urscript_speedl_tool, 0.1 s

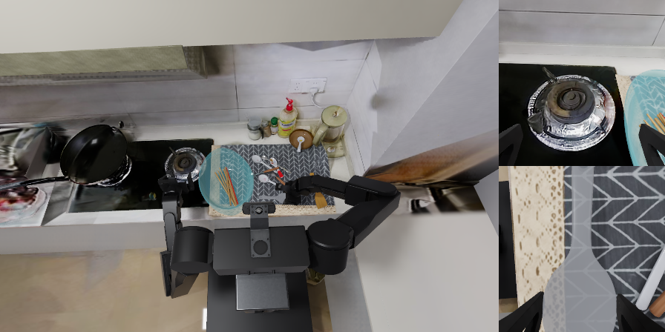R 155 1245 509, -44 90 2, 8 1 100, 59. L -340 1099 562, -4 37 93, 100 -3 5, 99. Camera 1298, -1 88 48, 100 2 0

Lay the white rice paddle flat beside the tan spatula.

speedl(in_tool([-0.001, 0.007, -0.004, 0.00, 0.00, 0.00]), a=5) # right
rq_move(210) # right
speedl(in_tool([0.000, 0.000, 0.000, 0.00, 0.00, 0.00]), a=5) # left
rq_move(2) # left
